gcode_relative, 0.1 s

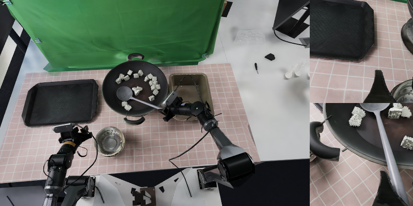R 313 -101 185, 41 64 -65, 80 -60 -9, 36. L 228 288 191, 79 -3 -61, 6 -99 14, 40. Camera -94 -42 1026, 46 -2 -89, -6 -100 -1

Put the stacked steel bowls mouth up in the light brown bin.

T1 G91 G1 X-0.2 Y-0.1 Z0.4 A0.1 B0.2 C-0.2 S40.4
T2 G91 G1 X0.0 Y0.0 Z0.0 A0.0 B0.0 C0.0 S40.4
